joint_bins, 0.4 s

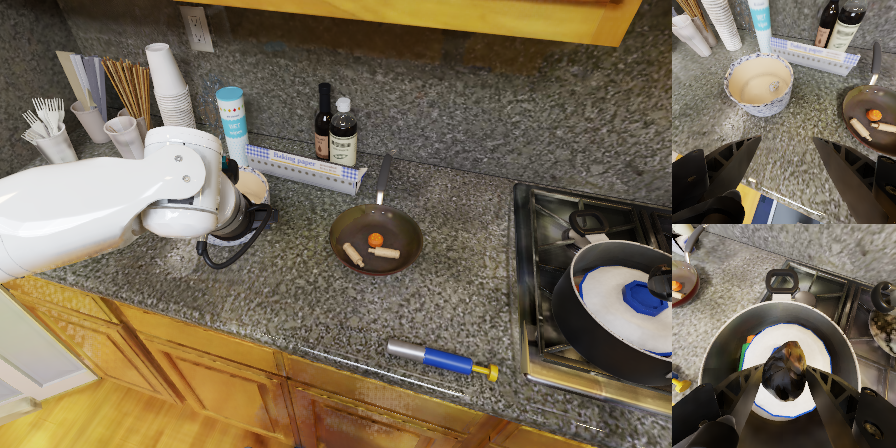R joints 64 -40 -82 -72 97 40 40, 536 -443 173, 48 15 -86, 30 -95 0, 42. L joints -44 -35 33 -111 -164 22 71, 514 248 168, 56 13 -82, 21 -98 -1, 65. Camera 87 -15 668, 68 15 -72, 21 -98 0

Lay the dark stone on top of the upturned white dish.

119 126 127 129 136 120 123 0 128 128 128 128 128 128 128 212
